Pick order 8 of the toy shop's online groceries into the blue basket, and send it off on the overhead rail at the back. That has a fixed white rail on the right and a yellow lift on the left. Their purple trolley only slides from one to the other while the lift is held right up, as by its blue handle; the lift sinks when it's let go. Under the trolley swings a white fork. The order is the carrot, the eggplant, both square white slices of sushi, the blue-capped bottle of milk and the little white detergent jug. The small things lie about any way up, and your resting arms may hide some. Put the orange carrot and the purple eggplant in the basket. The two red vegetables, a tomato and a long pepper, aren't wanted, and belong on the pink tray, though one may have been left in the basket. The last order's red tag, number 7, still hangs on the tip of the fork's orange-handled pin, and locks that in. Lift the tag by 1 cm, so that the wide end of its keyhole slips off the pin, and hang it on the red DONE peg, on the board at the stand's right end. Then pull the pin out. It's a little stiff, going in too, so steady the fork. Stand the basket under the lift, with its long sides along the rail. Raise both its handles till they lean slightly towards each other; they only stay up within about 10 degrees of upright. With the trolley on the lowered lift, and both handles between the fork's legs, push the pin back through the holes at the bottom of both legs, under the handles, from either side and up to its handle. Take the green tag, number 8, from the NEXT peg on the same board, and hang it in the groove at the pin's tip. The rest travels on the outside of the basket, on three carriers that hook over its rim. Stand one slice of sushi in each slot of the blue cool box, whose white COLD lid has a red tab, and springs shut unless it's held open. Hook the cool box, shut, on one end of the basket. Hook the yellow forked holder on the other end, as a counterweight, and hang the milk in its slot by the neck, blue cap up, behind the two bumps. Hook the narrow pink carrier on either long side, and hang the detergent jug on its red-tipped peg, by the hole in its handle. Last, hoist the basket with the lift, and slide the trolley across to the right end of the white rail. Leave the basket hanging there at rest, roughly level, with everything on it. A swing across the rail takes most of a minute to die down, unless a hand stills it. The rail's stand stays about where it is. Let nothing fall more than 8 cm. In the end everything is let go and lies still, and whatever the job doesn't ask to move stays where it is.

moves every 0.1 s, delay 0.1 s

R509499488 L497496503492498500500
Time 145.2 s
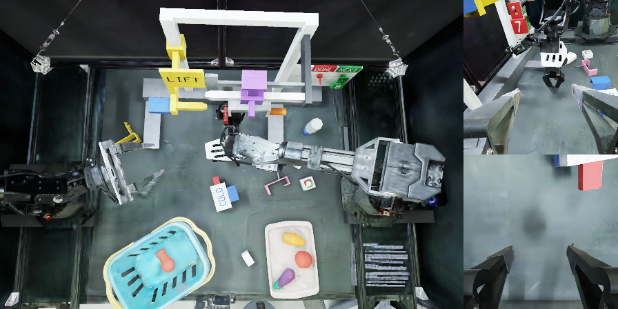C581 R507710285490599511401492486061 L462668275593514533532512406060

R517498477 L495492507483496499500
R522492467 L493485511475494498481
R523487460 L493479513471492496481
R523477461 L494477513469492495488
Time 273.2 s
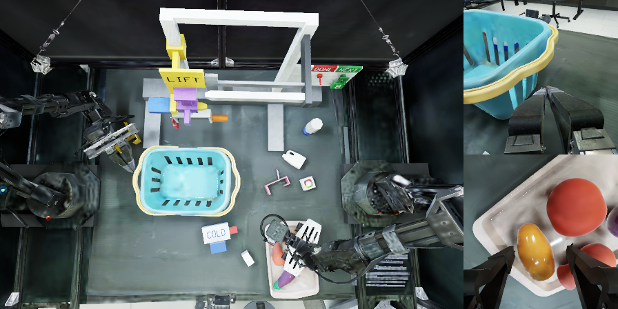C581 R555718219492600503451499413059 L438698271550521416414500449000

R501504502501501499460
R501503501501501499460
R501503501501501499460
R501503501501501499464
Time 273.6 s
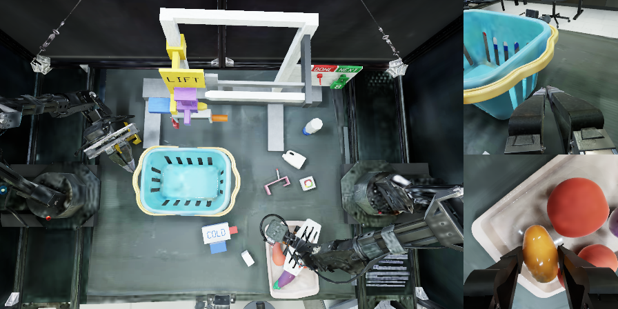C581 R555718219492600504451499413036 L438698271550521416414500449000

R501503501501501499464
R501503501501501499465
R502503501
R501503501
R502503501
R502503501
R502503501
R502503501
R502503501
R502503501
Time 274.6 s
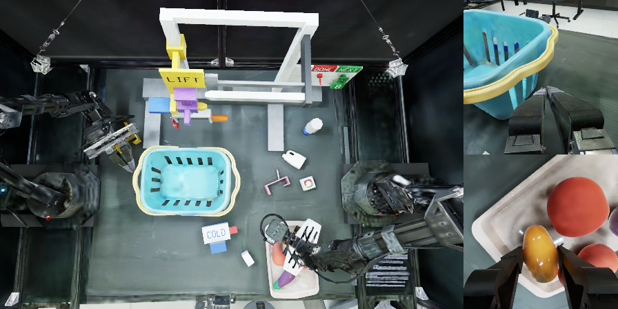C581 R555718219491600504450499413036 L438698271550521416414500449000

R502503501
R501503500
R501503501
R501502501
hold
R501502501
R501502501
R501495501
R501487501
R496471500
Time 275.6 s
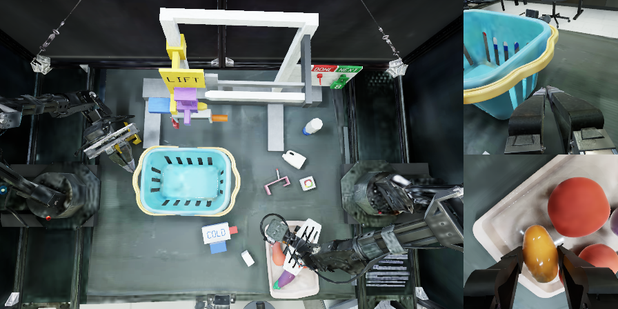C581 R556718220494600506450502414036 L438698271550521416414500449000

R488457497
R470449498
R455447499
R444450504499502503490
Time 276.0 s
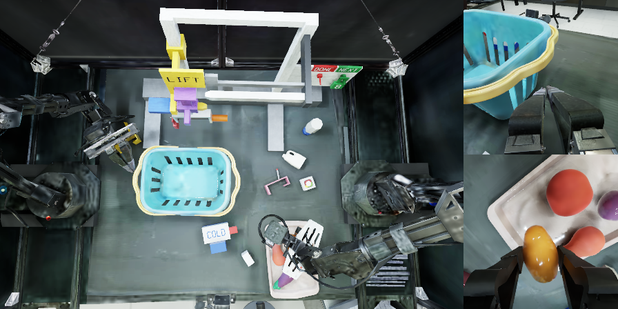C581 R550704220494600506450503413036 L438698271550521416414500449000

R440454507499502502490
R446464509
R453471511
R457474510
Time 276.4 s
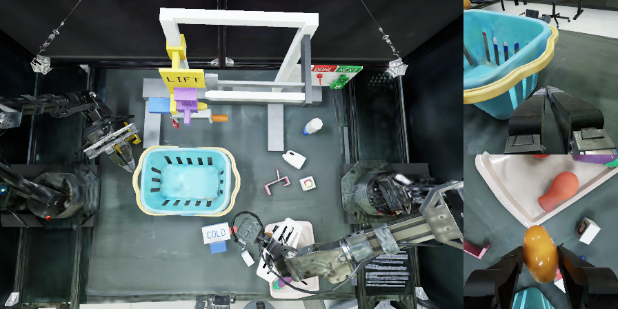C581 R532693223495600507449503414036 L438698271550521416414500449000

R468480507499501503490
R468481509499501503490
R465480512499500503490
R460479516
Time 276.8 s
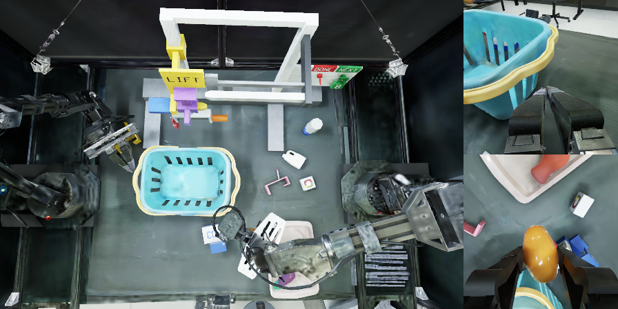C581 R522688227495600507448503415036 L438698271550521416414500449000

R469482513499501503490
R469483515499501503490
R467483517499500503490
R463482521498500503490
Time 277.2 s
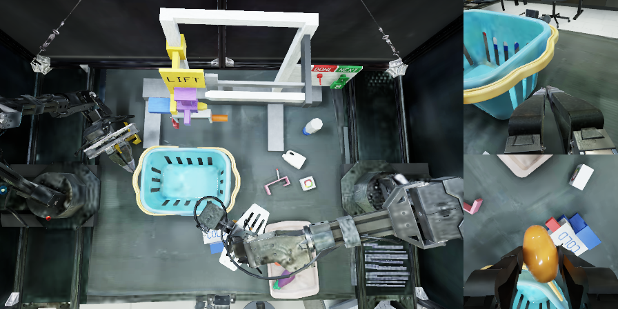C581 R512685232495600507448503415036 L438698271550521416414500449000

R471483518499500503490
R472485520499500503490
R470486523499500503490
R466485527499500504490
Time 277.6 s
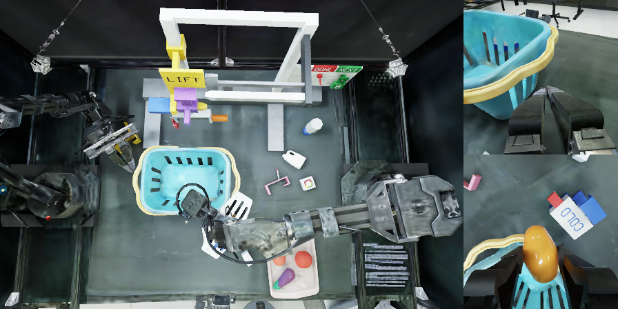C581 R503684239495600506447503415036 L438698271550521416414500449000

R474487523499501504490
R476489524499500504490
R475491527499500504490
R472492531499500504490
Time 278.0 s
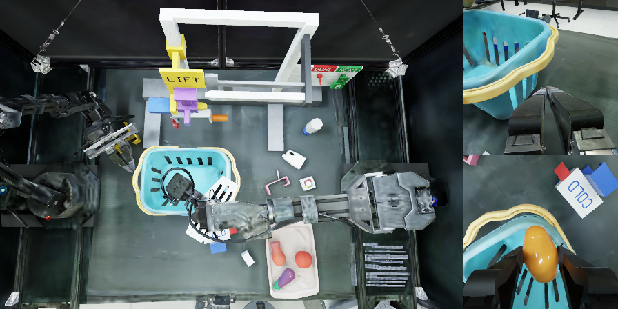C581 R495684248495600506447503415036 L438698271550521416414500449000

R478491526500500504490
R481497525500500504490
R481505525500499504490
R481509527500499504490
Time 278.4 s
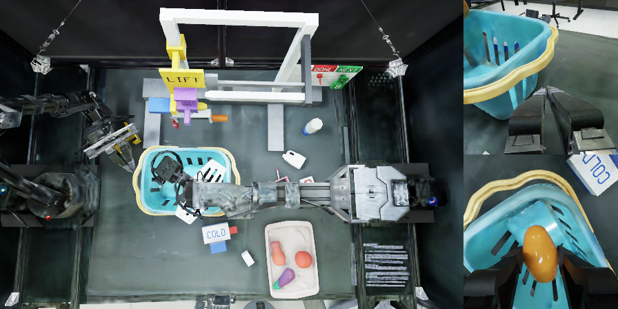C581 R489688257496600506447503415036 L438698271550521416414500449000

R484516522499500504490
R489521514500500504490
R492514504500500504490
R495519499500499503490
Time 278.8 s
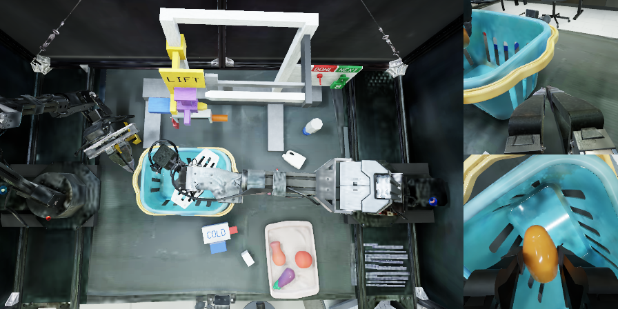C581 R486697264495600506446502416036 L438698271550521416414500449000

R496524499500499503490
R497518498
R497515499
R496514499
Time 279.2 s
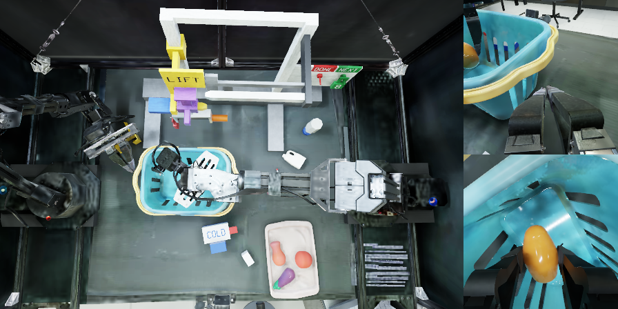C581 R485706264494600506446502416036 L438698271550521416414500449000

R496516499
R496507499
R497503499
R497502499
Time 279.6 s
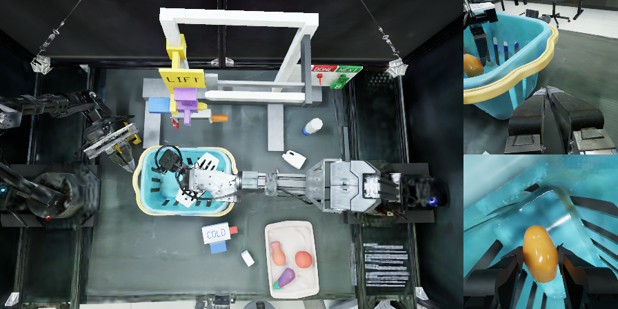C581 R486713264494600506446502416036 L438698271550521416414500449000

R496503499
R496499499
R496499499
R496499499
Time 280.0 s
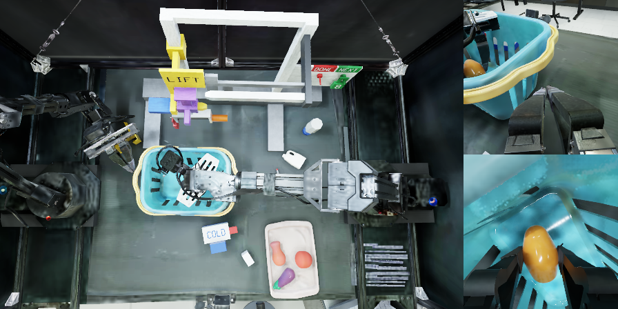C581 R486717264494600506447502415036 L438698271550521416414500449000

R496500499
R496499499
R496498499
R496495499
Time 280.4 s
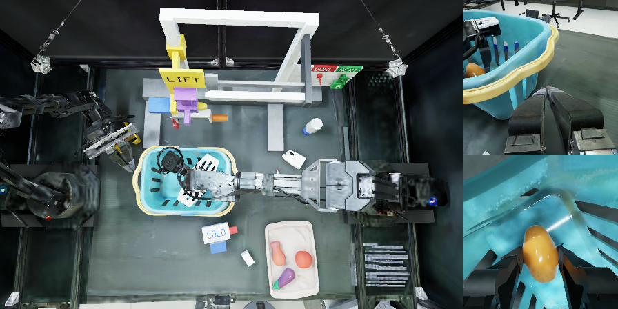C581 R486719264494600506447502415036 L438698271550521416414500449000

R496494499
R496495499
R497495499
R497495499
R496494499
R497495499
R497495499
R497495500
R496494499
R497494499
R496494499
R497494499
R497495499
R496494499
R497494500500500502514
R496494499500500502512
R497494499500500502510
R496492499
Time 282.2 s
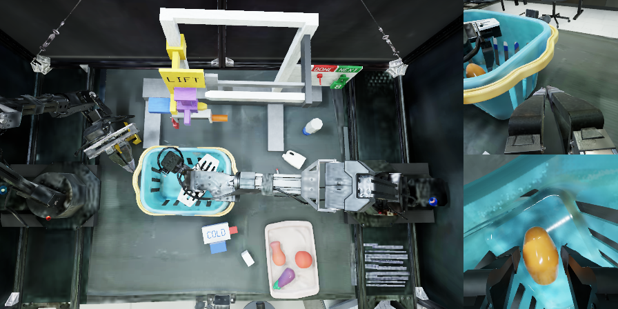C581 R486720264494600506447502415046 L438698271550521416414500449000

R496491499
R496491499
R496491499
R496491499
R496491499
R496491499
R497492500
R497492499
R497492499
R497492500
R498493499
R497492499
R497492500
R497492499
R497492499
R497492499
R497485499
R497478499
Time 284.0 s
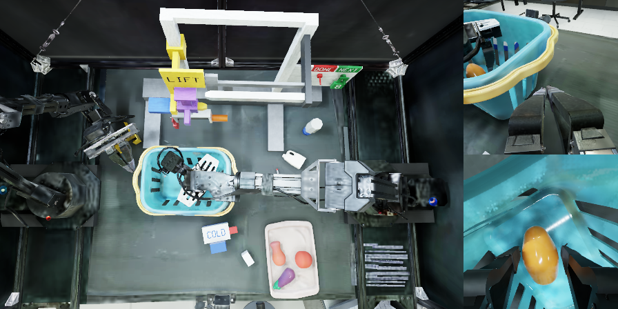C581 R485719264494600506447502415046 L438698271550521416414500449000

R497474500
R496472499
R495467499
R496462499
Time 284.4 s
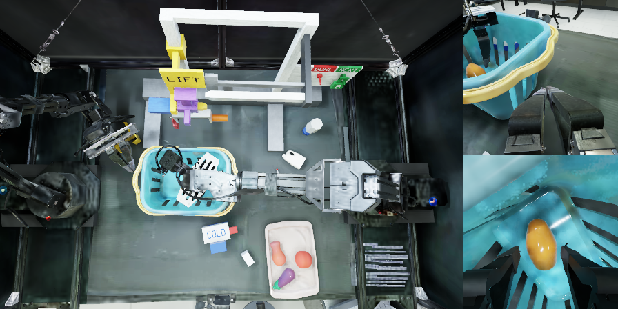C581 R486711264494600506446502416046 L438698271550521416414500449000

R496455499
R496450499
R502448493500503502500
R508447486501506502500
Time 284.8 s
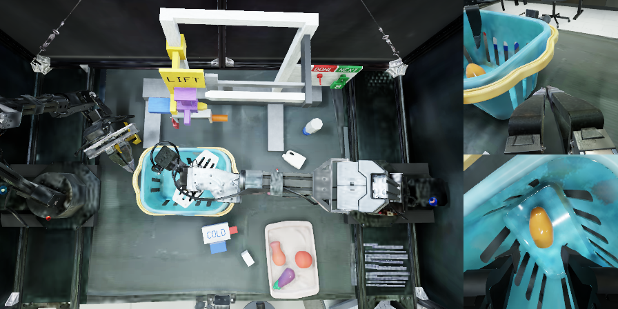C581 R486697264494600506445502417046 L438698271550521416414500449000

R520456468503514503500
R530467455506519503500
R538482446507522503514
R542494445507522502514
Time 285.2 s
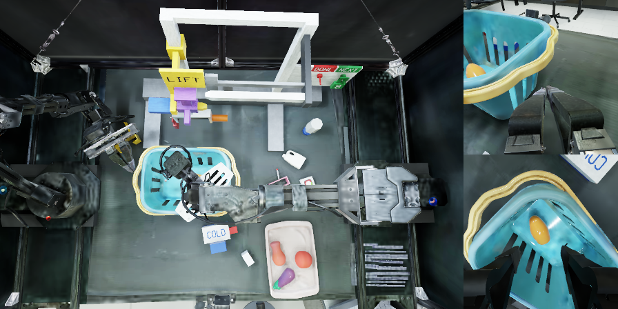C581 R493685254493599512429503430049 L438698271550521416414500449000

R543502447507523501508
R543506449507524500500
R544510450508524500500
R545513451508523499500
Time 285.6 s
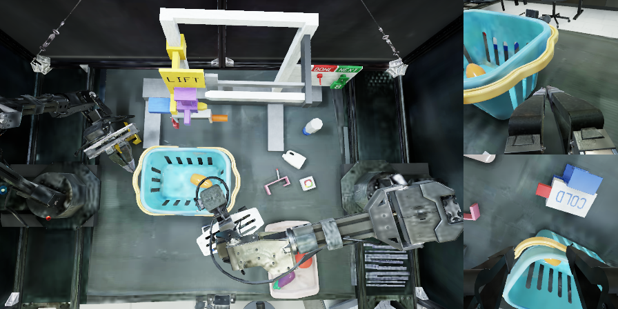C581 R510685232496597522408505461059 L438698271550521416414500449000

R544515451508523500500
R543517451508523500500
R544521452508523499500
R544523452508523499500
